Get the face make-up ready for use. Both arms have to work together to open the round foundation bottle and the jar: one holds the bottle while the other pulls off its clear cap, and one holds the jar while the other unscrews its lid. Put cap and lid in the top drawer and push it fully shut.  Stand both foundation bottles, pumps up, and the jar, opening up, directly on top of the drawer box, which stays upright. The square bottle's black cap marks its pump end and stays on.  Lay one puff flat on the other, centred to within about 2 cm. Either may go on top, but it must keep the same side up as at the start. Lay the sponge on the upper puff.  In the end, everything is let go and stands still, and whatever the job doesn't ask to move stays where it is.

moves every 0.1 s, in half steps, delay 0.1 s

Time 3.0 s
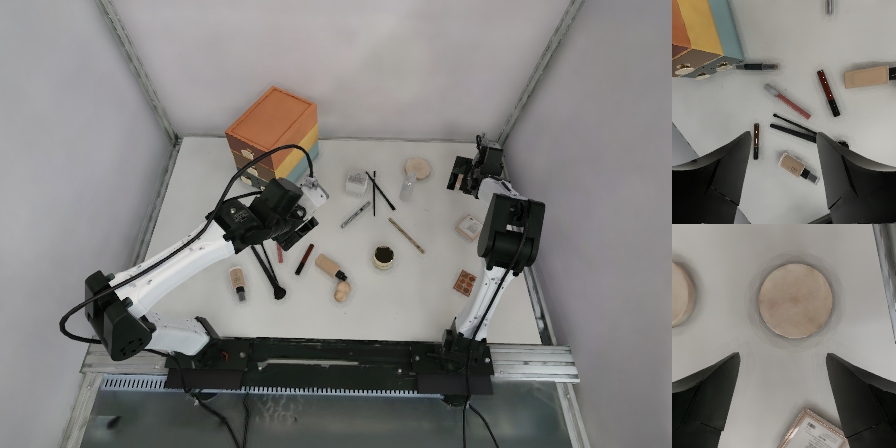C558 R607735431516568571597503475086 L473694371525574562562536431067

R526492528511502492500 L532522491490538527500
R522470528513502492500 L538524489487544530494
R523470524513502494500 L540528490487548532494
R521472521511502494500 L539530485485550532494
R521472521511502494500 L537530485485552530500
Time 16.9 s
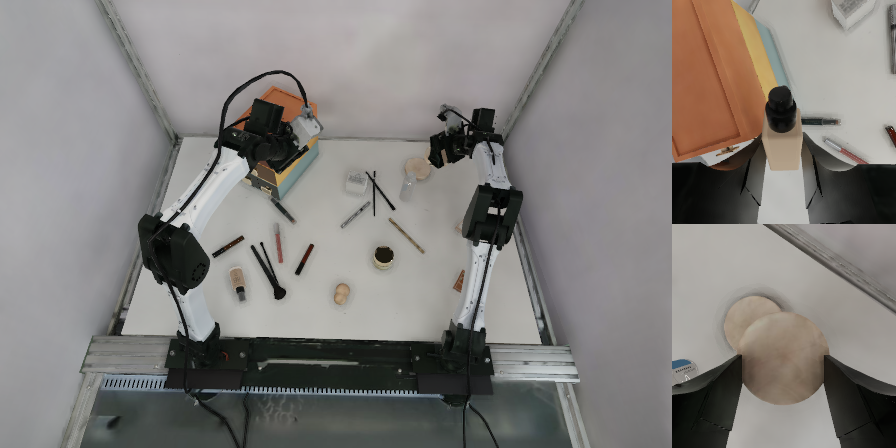C558 R584726456456564563582499557073 L470685419535568564560536429032

R443534492503470505500 L481396604548468446490
R459522492501478504500 L477404604546468446490
R467506493501486504500 L475416603546468448490
R470496496504488503500 L472424605546470448490
R470490496504490503500 L472432607546470448490
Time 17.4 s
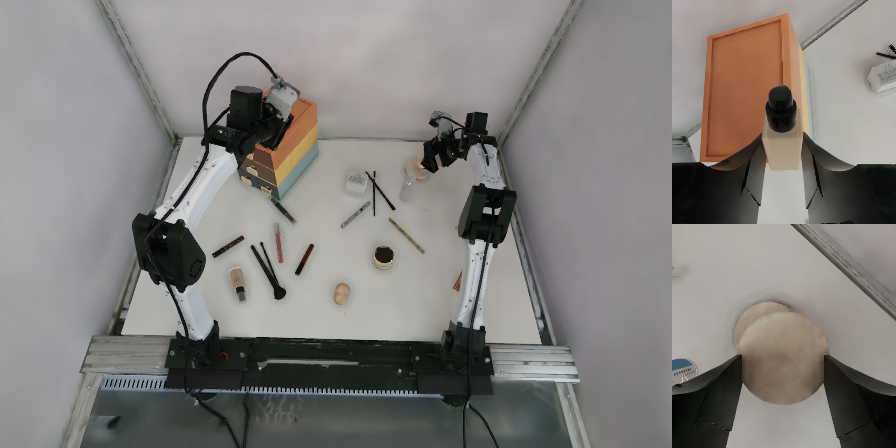C558 R580731456448563558574500567073 L464675433534546582582529450032

R472492496502492502500 L470440611546470450490
R472492496502492502500 L465448612548470450490
R472492496502492502500 L463446612550472451490
R472492496502492502500 L461450612551472453490
R472492496502492502500 L462450610553474455490
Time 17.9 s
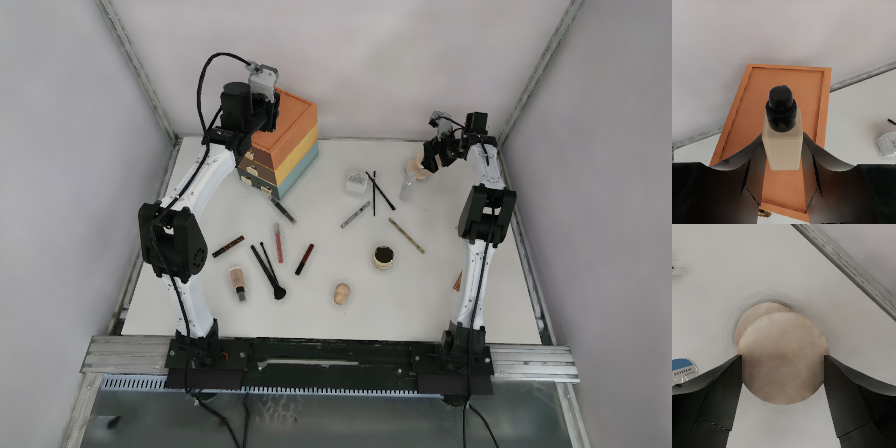C558 R580731456447563558574500567073 L459672449527524593594513469032

R472492496502492502500 L469450584546480464490
R474492496502492502500 L482462566538488475490
R480492497502494502500 L490464551533492483490
R490494497 L495464546532494489490
R499494496 L494472542529496492490
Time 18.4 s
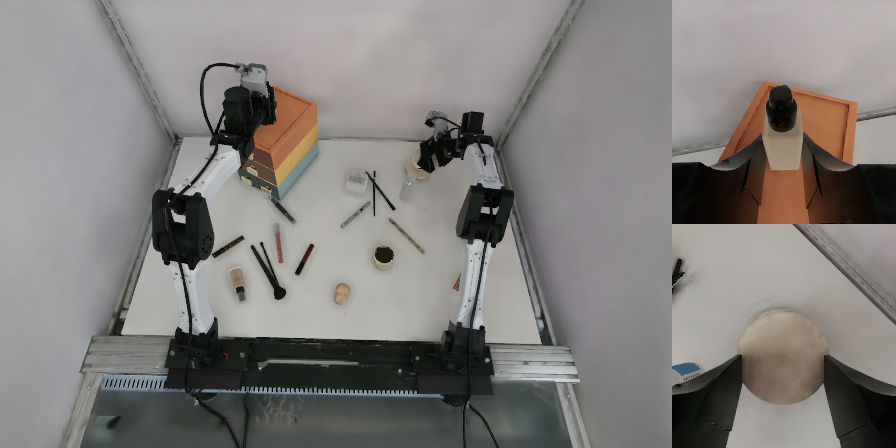C558 R576731456445562556572500570073 L456676461521512597598502479032

R503494496 L495472536527496494490
R502494498 L494466529527496494490
R504492499 L492460525527496494490
R504490499 L493464523525498494490
R504490499 L493472523523498495490
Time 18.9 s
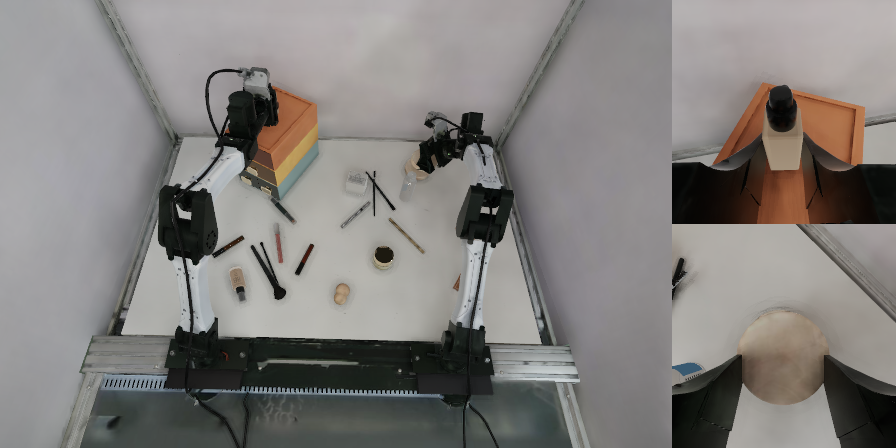C558 R576731455444562556571501570073 L456680465520509598598501480032

R504492499 L493476521521498495490
R504492499 L491480521521498497490
R504490499 L491480519519498497490
R504490499 L489480517517498496490
R504492499 L490480515517498496490
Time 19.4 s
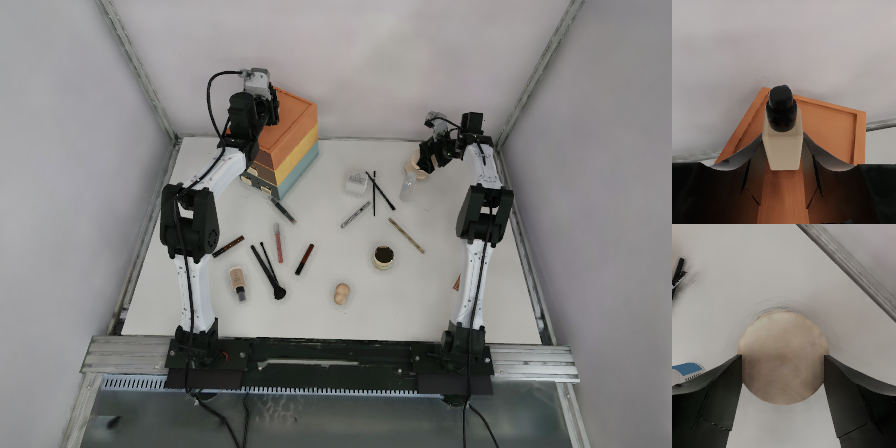C558 R576731455444562556571501570073 L457680466520506598598500480032

R504492499 L490480513515498496490
R504490499 L490480513514498498490
R504490499 L488480512514496498490
R504490499 L488480512514498498490
R504490499 L490480513514498498490
R504490499 L490480513514498498490
R504490501 L490480513514498498490
R504488501 L490480513514498498490
R504486503 L490480513514498498490
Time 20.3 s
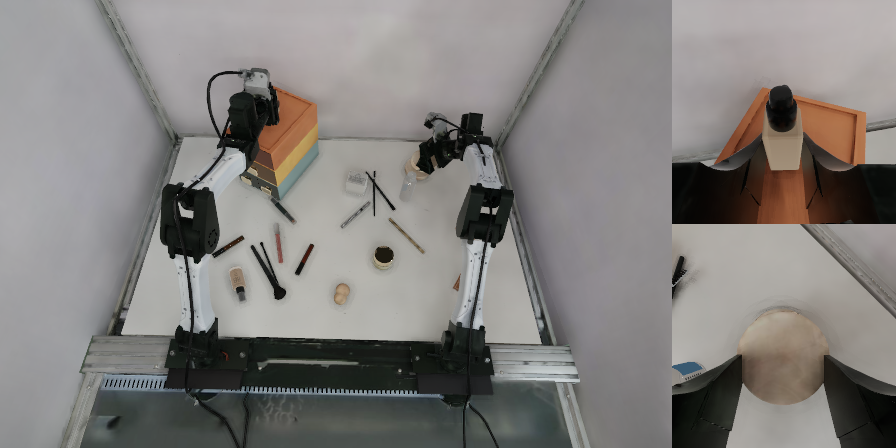C558 R576732455444562555571502570073 L457680466520506598598500480032

R504486503 L490480513514498498490
R504486503 L490480513514498498490
R502486502 L490480513514498498490
R502486502 L493480509512498498490
R502486502 L495480505510498498490
R502486502 L500480502510500499490
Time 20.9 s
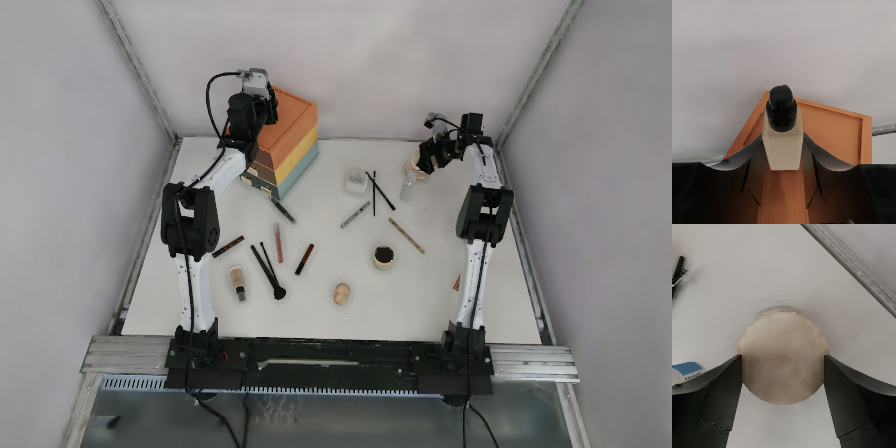C558 R576732455444562555571501570073 L455680468519503598598500481032

R502486502 L500480502510500499490
R502488502 L500480502508500499490
R502488502 L500484502508500499490
R502488502 L500484502508500499490
R502488502 L500484502508500499490
R502488502 L500484502508500499490
R500488502 L500484502508500499490
R497504506 L500490502508500499490
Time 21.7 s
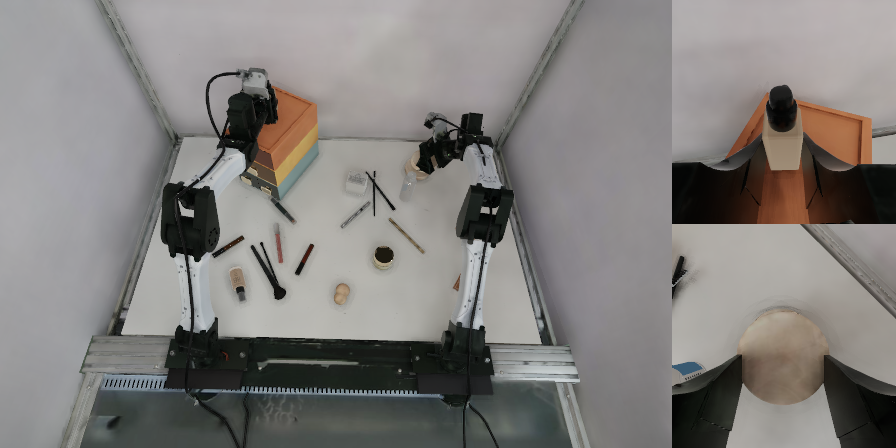C558 R576732455444562555571501570073 L455679468519502598598500481032

R495520507 L500498502506500499490
R495532509 L500506500
R497538508 L500512500
R499536510 L500508500502500500535
R499536510 L500502500504500501535
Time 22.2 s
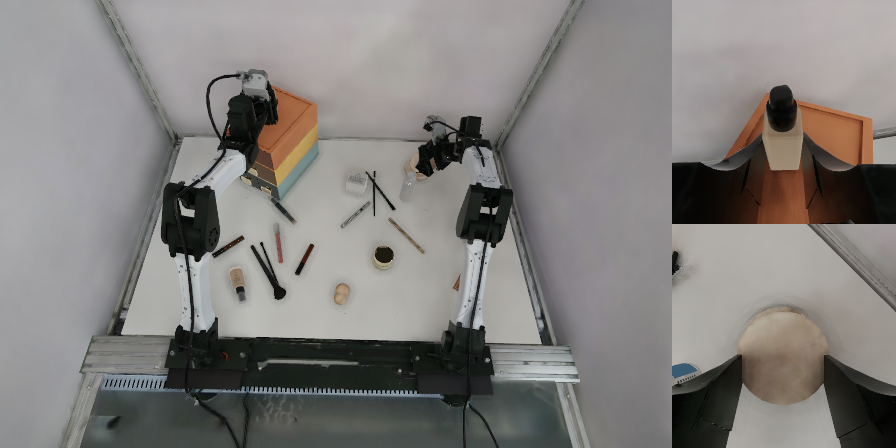C558 R576735455444562555571501570073 L455680468519500598598500481032

R497532510 L500502500502500500533
R497534508 L498508500
R497536504498500500514 L496504485
R498536502498500500513 L494496473
R507528491498500500510 L489484450
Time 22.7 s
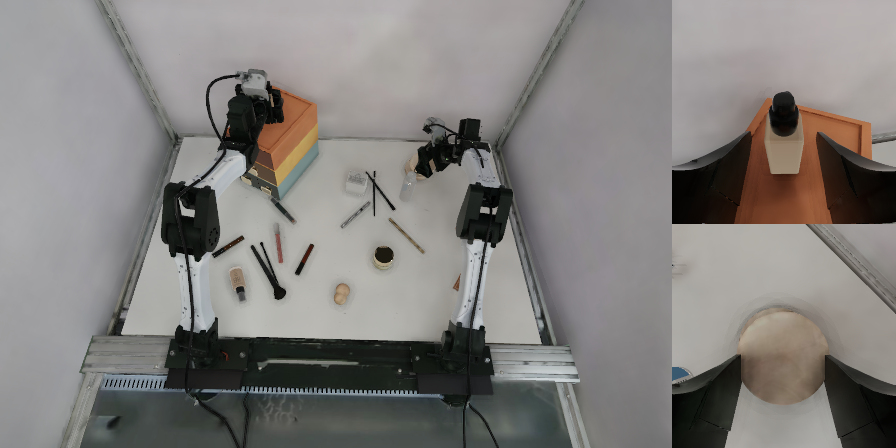C558 R576736456444561557571499570080 L455680468519498598598500481066

R519526479 L486454431
R527516470 L481418412
R530490472 L478396404510500499500
R534464487508502499500 L482412418508500501500
R536448487508502497500 L471452423495508507500
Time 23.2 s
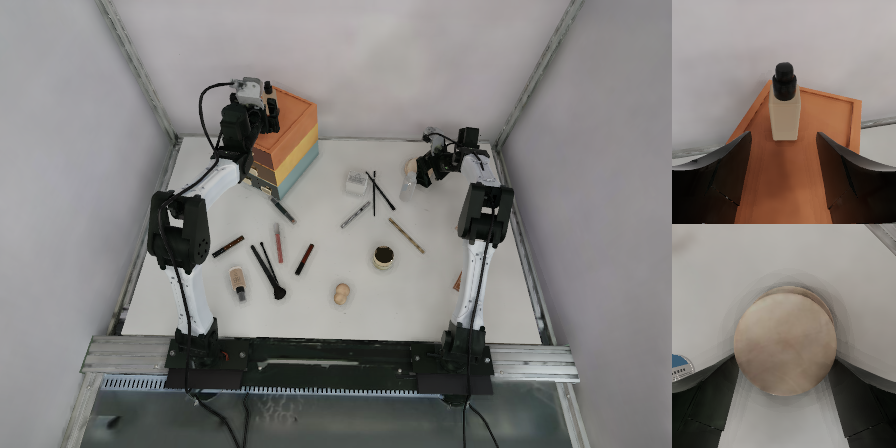C558 R577743451443563553570503571085 L453676456519500598598500481066

R532436489508502497500 L460492425484514514500
R526438490506500499500 L461522434475516517500
R522424485 L460532425471522518500
R523418479 L470528419469528520500
R521422483 L479528420471530518500
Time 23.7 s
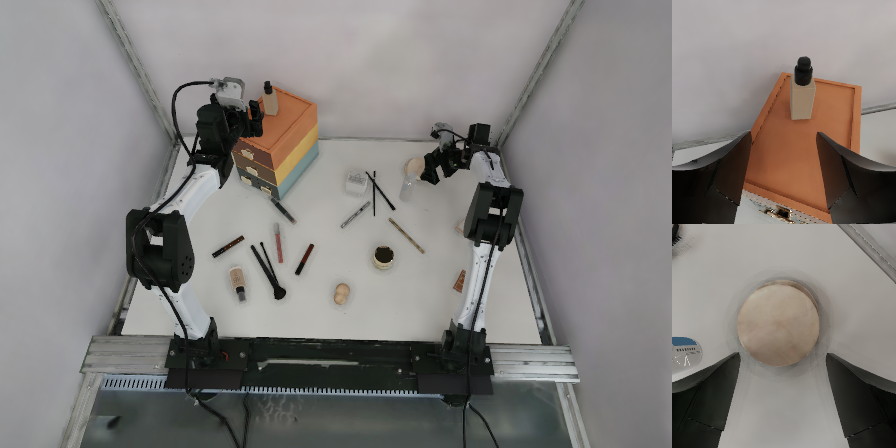C558 R581735449444562555570501571085 L444673446523507597597503477066

R518430490 L478536414471530516500
R512444498 L483548411470532512500
R510462498 L485562407468534509500
R510472499 L487574411471532508500
R510474501 L492576418475530504500
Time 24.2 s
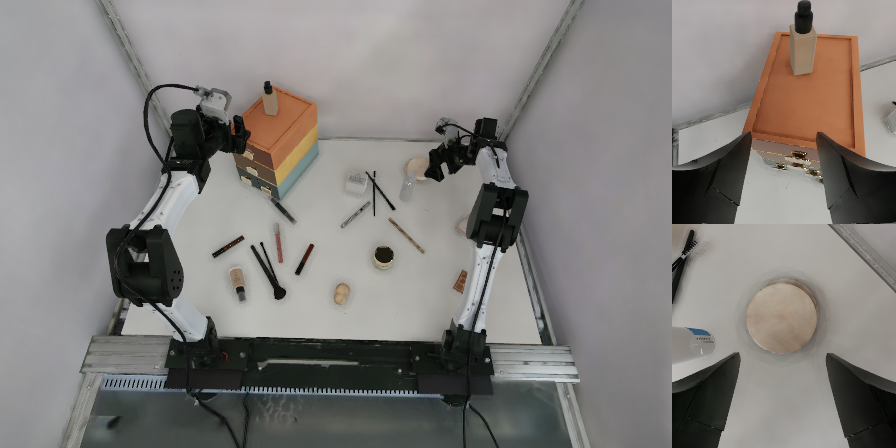C558 R582729447443562554570502571085 L436678435534522591593505464066

R510472503 L501574425479528503500
R512472504 L505558438484524502500
R512472504 L511544455490520501500
R512472504 L515532466494516501500
R512472504 L516526474498514502500
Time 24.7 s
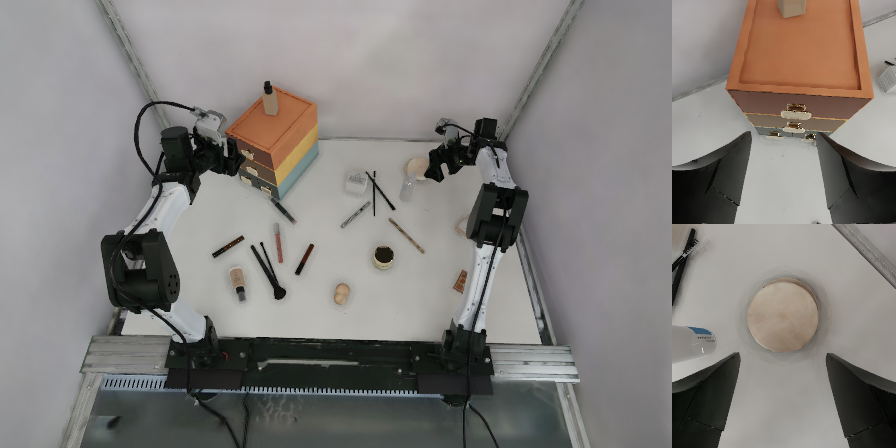C558 R582730446443562554570502571085 L433691426542532585589501455066

R512472504 L515520480500512502500
R512472504 L512516486502510502500
R509472505 L510514487502510500500
R507476505 L510518487500508500500
R502482502 L510522489500508500500
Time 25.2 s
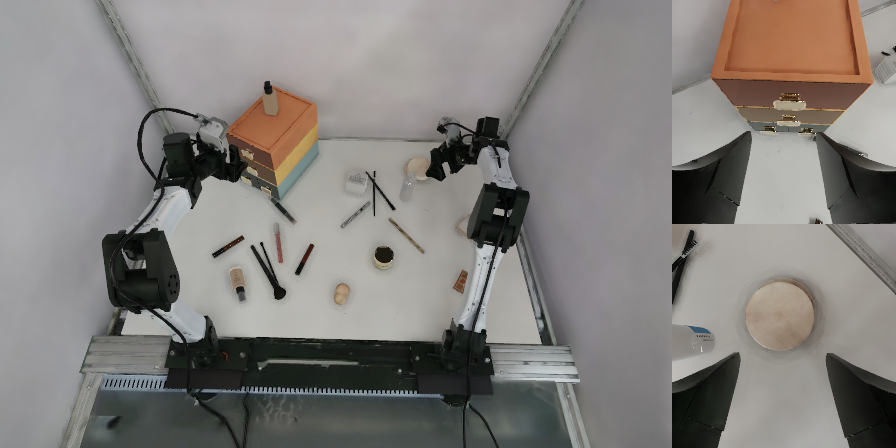C558 R583728447444562554571502571085 L434695425544533583588501453066

R498490500 L510522489498508502500
R498496500 L510518489498508502500
L509516491498508502500
L507516491498506500500
L508518489496506499500
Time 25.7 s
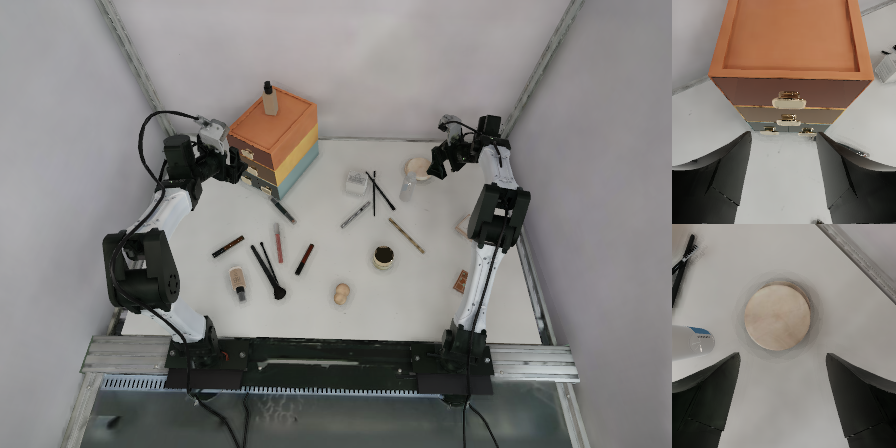C558 R583726447444562555571501571085 L434696425545532583588501452066

L508518489496506499500
L508518489496506499500
L508518489496506499500
L508518489494506499500
L510518489494506499500
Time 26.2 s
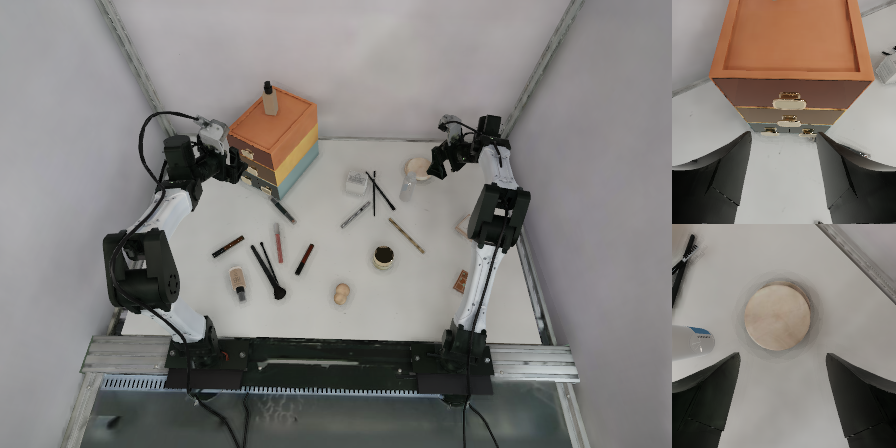C558 R583726447444561555571501571085 L434696425545532584588502452066

L510518489494506499500
L508516489494506499500
L508518489494506499500
L508516489494506499500
L510518489494506499500
L510518489494506499500
L508518489494506499500
L508518489494506499500
L510518489494506499500
L508518489494506499500
L508518489494506499500
L508518489494506499500
L508518489494506499500
L510518489494506499500
L508516489494506501500
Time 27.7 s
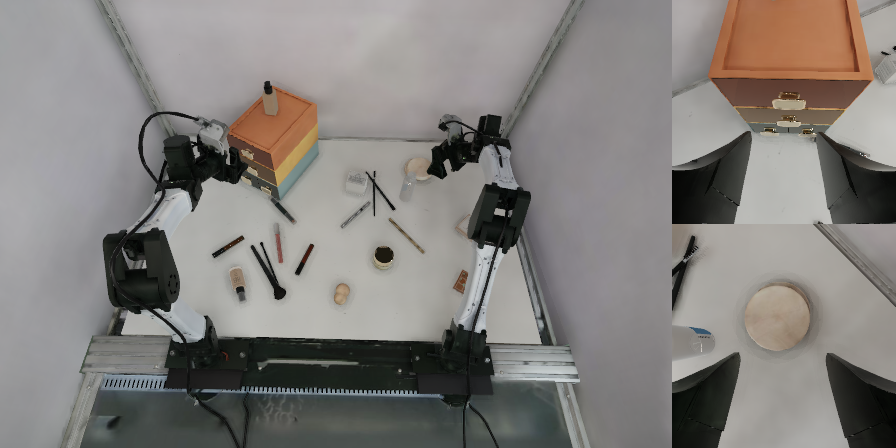C558 R583726447444561556571500571085 L434696425545531583588502452066

L505516491494504501500
L505514493496504501500
L505516493494504501500
L515522506494504501500
L525530522494504501500
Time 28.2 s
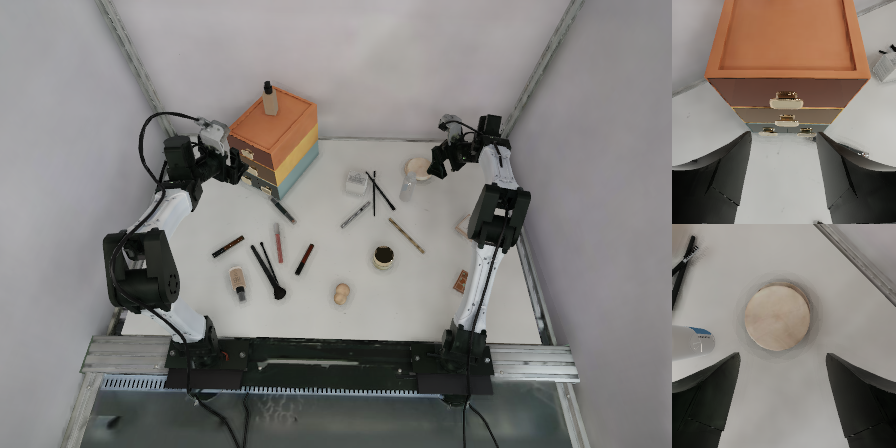C558 R583726447444561556571500571085 L434696424546532583587502451066

L530530533
L530516541
L528488543508502501500
L522472544512500502500
L518470541512498502500
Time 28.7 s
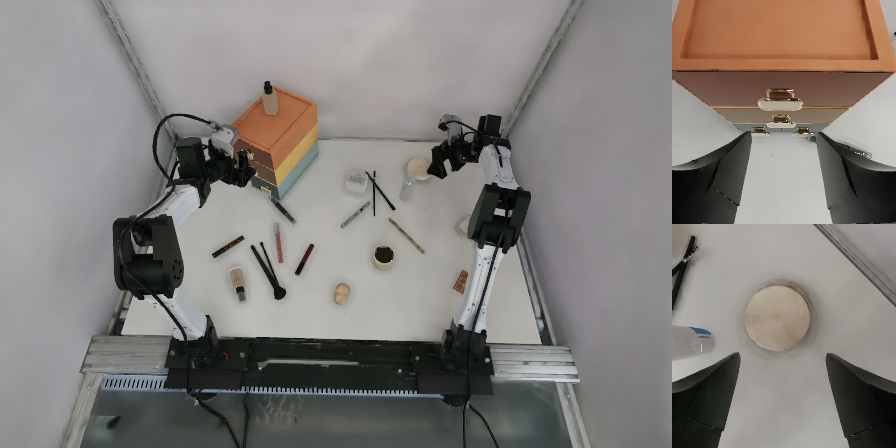C558 R583726447444561556571500571085 L438705428548537579586498448066

L517476537508498501500
L518480531506498499500
L516482529
L513480522504498499460
L509476520506498499460
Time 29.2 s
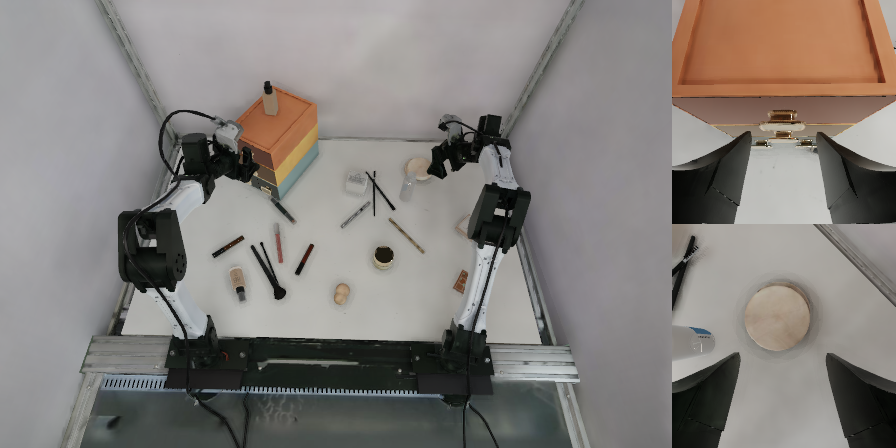C558 R583726447444561556571500571085 L440705432549535580586500448061

L510476516506498499460
L508474513506498499472
L508476513504498501476
L508476513506498501490
L508476513
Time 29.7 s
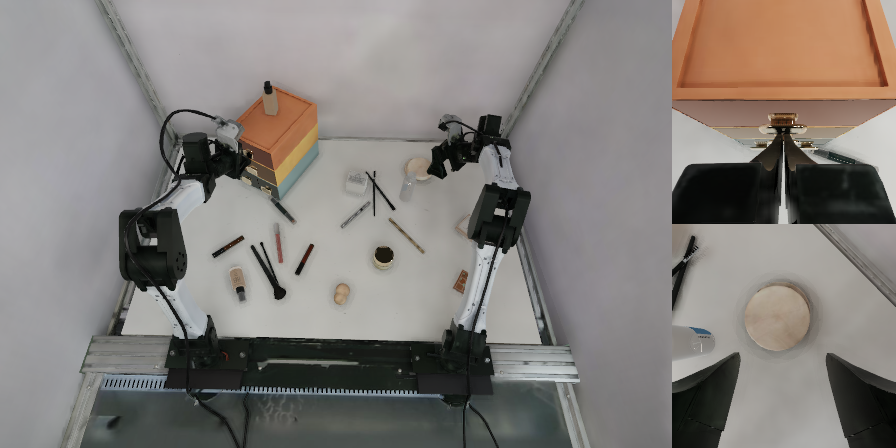C558 R583726447444561556571500571085 L440705433549535580586500448000

L508476513
L495474491
L479474467
L466476442
L457476421
L449468418506502501500
L453470418506504501500
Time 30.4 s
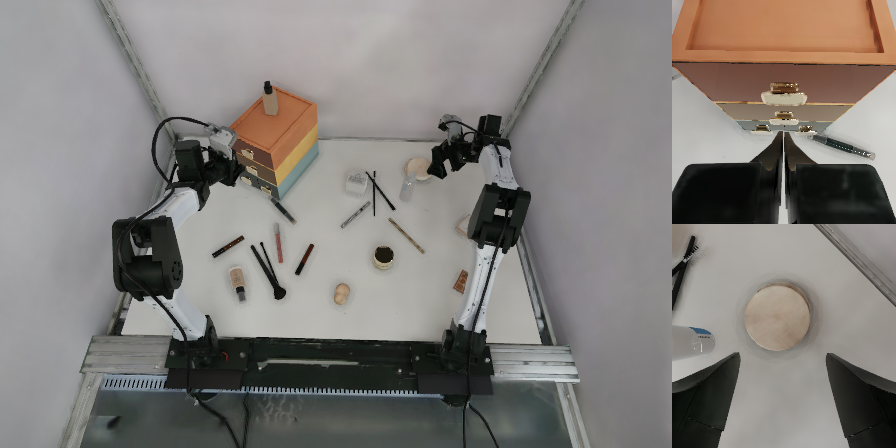C558 R583726447444561556571500571085 L437706427547536581587499450000

L460482415504506501500
L463498406500508500500
L466504404498508500500
L466504404496508499500
L471504409496508499500
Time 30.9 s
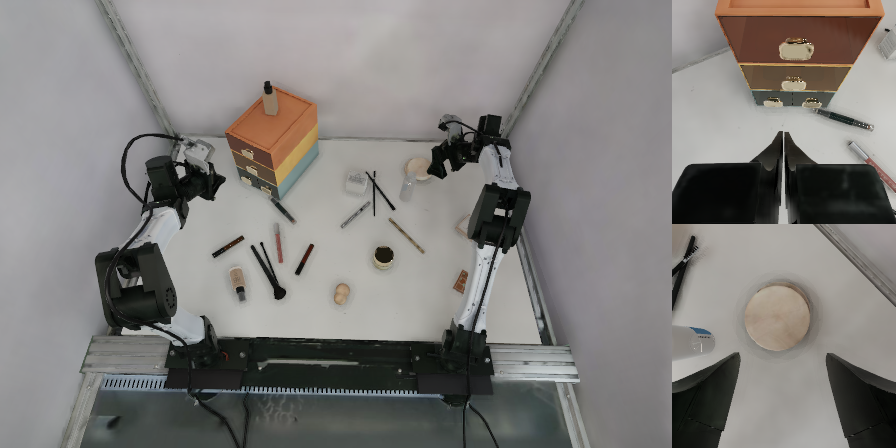C558 R583726447444561556571500571085 L424702412545533583588501452000

L476506414496510499500
L487510425496510499500
L494512434494510499500
L504514448494510499540
L508512459494510497540
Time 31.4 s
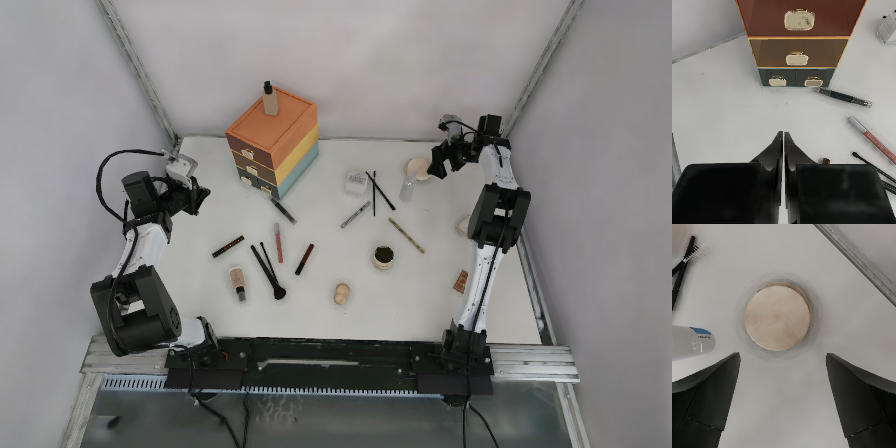C558 R583726447444561556571500571085 L417701401545532583588503452003

L506512456492508497540
L503510452493506495526
L500506447492506497522
L504506448493506495513
L507506454493508495500
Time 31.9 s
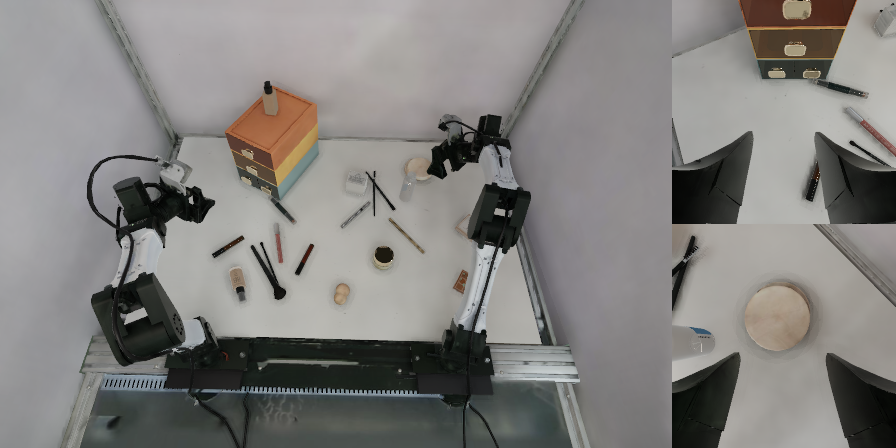C558 R583726447444561556571500571085 L415700397545533583587503451063

L510510457491508495500
L510512459491506495500
L510510459493506495500
L510506463495506495500
L511508467495506495500
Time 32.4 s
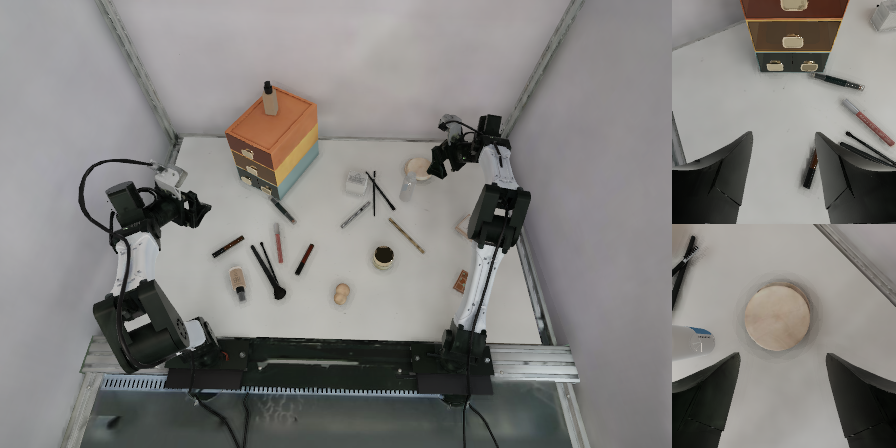C558 R583726447444561556571500571085 L413700393545534582587502451063

L514512472493506495500
L516512476493506495500
L515510478495506495500
L515508480495506495500
L515508480495506495500
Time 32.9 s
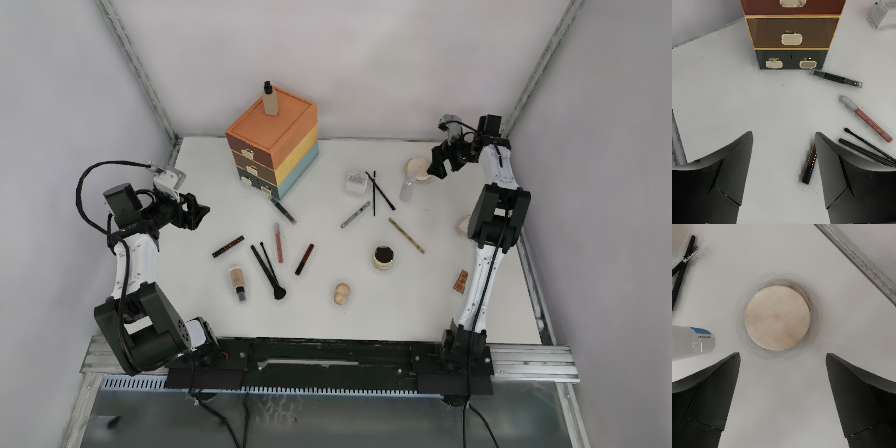C558 R583726447444561556571500571085 L413700391546535582587502451063

L515508480495506495500
L515506482497506495500
L515506482497504495500
L513506482497504495500
L513506482497504495500
L513506482497504495500
L513506482497504495500
L513506482497504495500
L513506484497504495500
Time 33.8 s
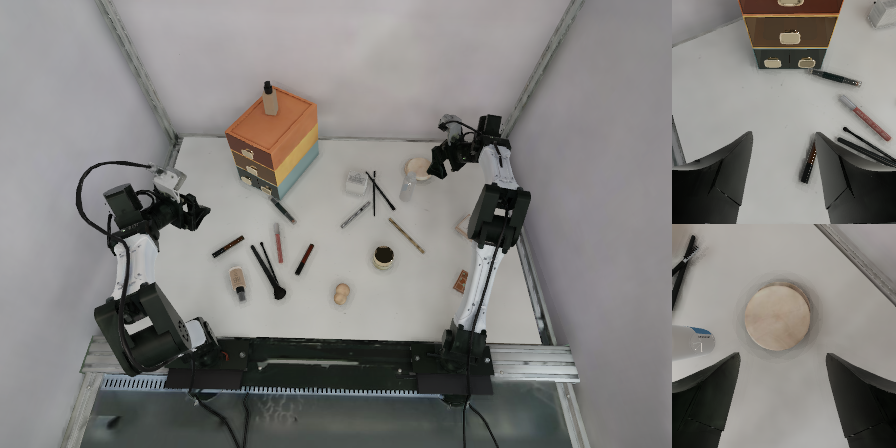C558 R583726447444561556571500571085 L413700391546535582587501450063

L510506489497504495500
L507506493
L503506496
L502506498
L500506498
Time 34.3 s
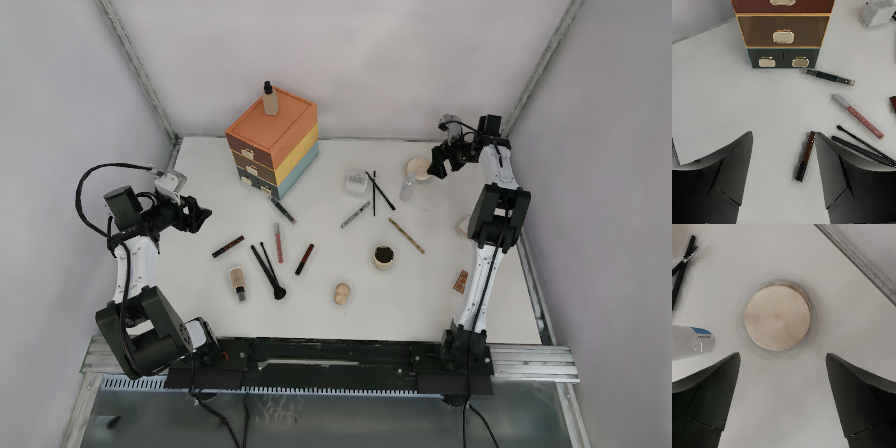C558 R583726447444561556571500571085 L415700389548534581586500449063

L502506498
L502506498
L502506498
L502506498
L502506498
L517504525
L531500551
L540498573
L537492590
L525476603507488505500
L520462608513486506500
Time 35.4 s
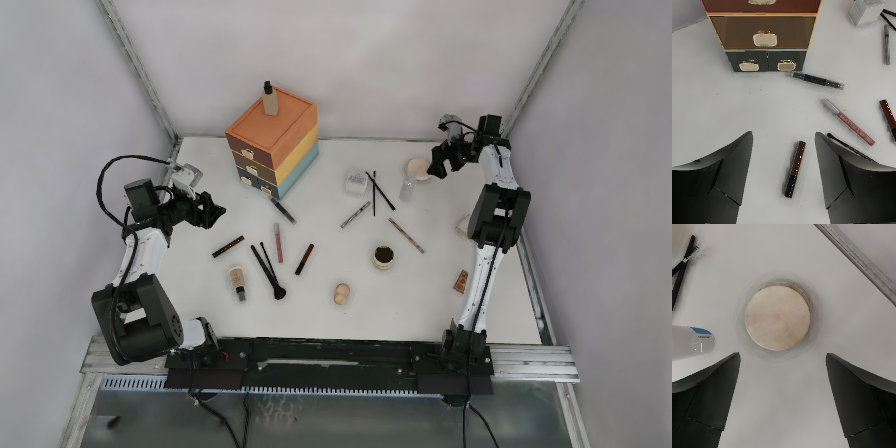C558 R583726447444561556571500571085 L423705395553538576583495444063

L522460610515486506500
L524460613514486504500
L524462611512486504500
L528462611512486502500
L528462609512486502500
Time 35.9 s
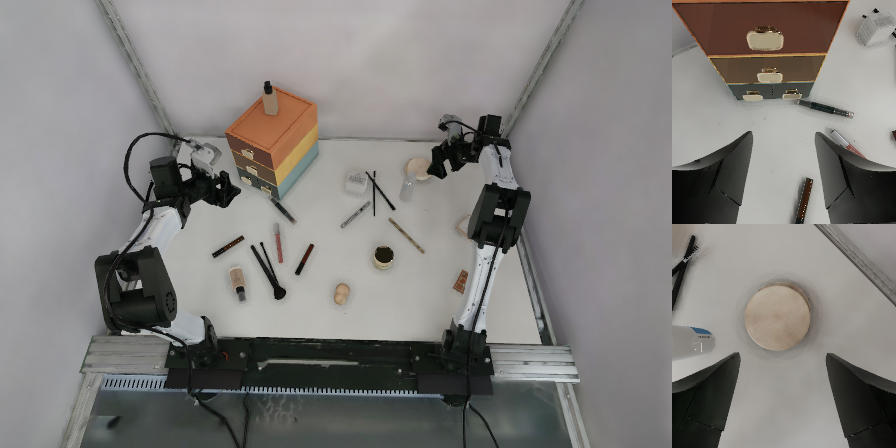C558 R583726447444561556571500571085 L431703411552538577583497445063

L526464601512488502500
L521466592512488502500
L517468579512488502500
L511468564512488500500
L510470558512490500500
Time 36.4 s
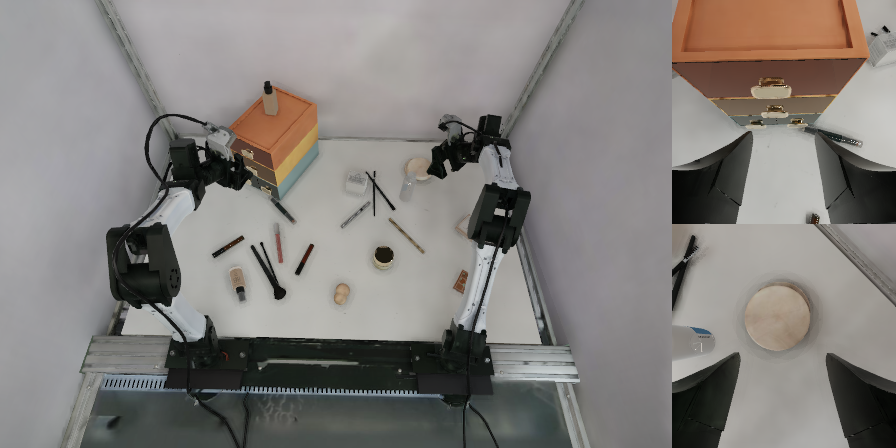C558 R583726447444561556571500571085 L438703423551538577584498446063

L508470554512490500500
L506468553512490500500
L507468550512492500500
L507468548512492500500
L505468545512492500500
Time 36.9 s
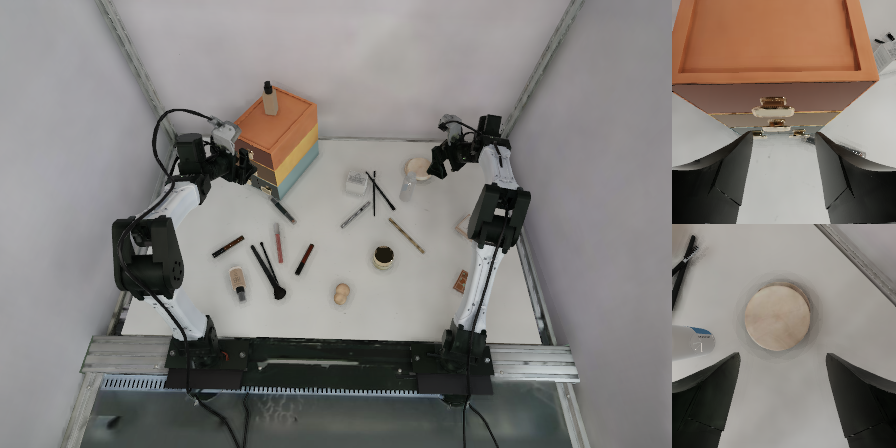C558 R583726447444561556571500571085 L440703428550537578584498446063

L507470546512492500500
L508470544510492499500
L504470541510492499460
L503470537510492499460
L500472530510492499460
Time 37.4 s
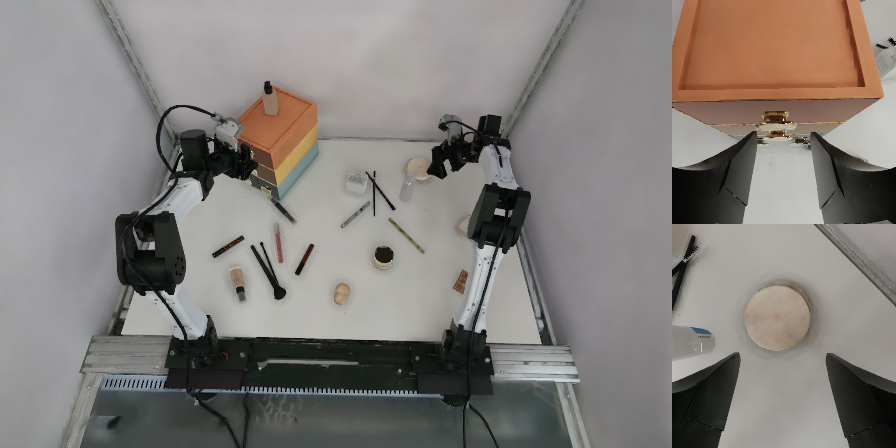C558 R583726447444561556571500571085 L441703431550537578585498447054

L500474528510492499475
L500474528510492499479
L502474529510492499492
L502474529510494499500
L502474529510494499500
